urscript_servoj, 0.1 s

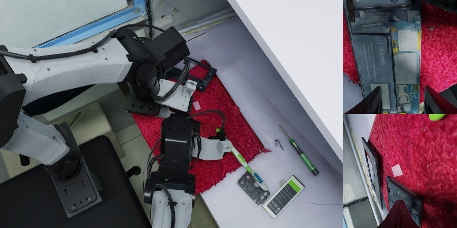R joints 58 117 60 21 7 94, 293 197 48, 53 62 -58, -38 -45 -81, 0. L joints 9 82 46 -49 1 49, 237 265 54, 9 -1 -100, -63 -77 -5, 41. Camera 139 -25 803, 16 31 -94, 89 -47 0
servoj([1.0059, 2.0473, 1.0420, 0.3732, 0.1151, 1.6488]) # right
rq_move(255) # right
servoj([0.1644, 1.4321, 0.8065, -0.8537, 0.0232, 0.8517]) # left
rq_move(148) # left

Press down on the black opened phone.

servoj([1.0065, 2.0523, 1.0369, 0.3818, 0.1130, 1.6466]) # right
servoj([0.1637, 1.4304, 0.8040, -0.8548, 0.0284, 0.8504]) # left
rq_move(149) # left
